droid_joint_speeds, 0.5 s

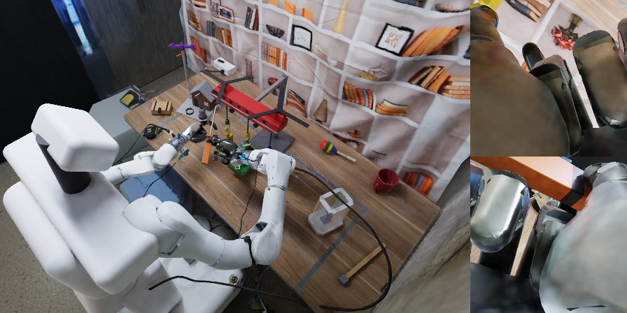R joints -18 -41 -36 -100 90 -76 14, 405 68 272, -50 83 24, -4 -30 95, 13, tips -39 -150 239, -39 -173 240, -18 -139 143, 9 -133 147, 29 -139 138. L joints 82 19 19 -130 20 30 27, 508 150 170, 73 -60 -34, 64 77 2, 32, tips -14 153 232, -15 193 232, 1 151 133, 23 148 131, 42 154 122. Camera -56 -562 1185, 42 43 -80, 72 -70 0

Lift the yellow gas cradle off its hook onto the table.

[0.07, -0.08, -0.16, 0.09, 0.31, 0.08, -0.16, 1.00, 0.000, 0.000, 0.000, 0.000, 0.000, 0.000, 0.000, 0.000, 0.000, 0.000, 0.000, 0.000, 0.000, 0.000, 0.000, 0.00, 0.00, 0.00, 0.00, 0.00, 0.00, 0.00, 0.63, 0.000, 0.000, 0.000, 0.000, 0.000, 0.000, 0.000, 0.000, 0.000, 0.000, 0.000, 0.000, 0.000, 0.000, 0.000]
